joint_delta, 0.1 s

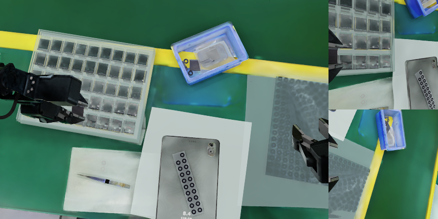R joints -15 -78 61 -134 -77 17 -39, 324 -221 155, 60 22 -77, 34 -94 0, 44. L joints -20 66 -57 -104 8 13 -48, 327 239 74, -1 -50 -86, -100 5 -2, 24. Camera 160 36 912, 22 3 -97, 12 -99 0

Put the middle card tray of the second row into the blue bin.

L497509513440516573524497
